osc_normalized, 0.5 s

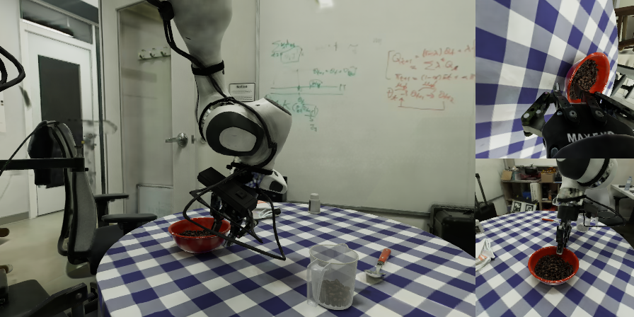R 530 86 45, -4 44 -90, -8 89 45, 41. Camera 40 -391 294, 75 65 -8, 66 -76 0

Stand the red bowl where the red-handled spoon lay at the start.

[0.014, -0.121, 0.453, 0.000, 0.000, 0.000, 0.09]
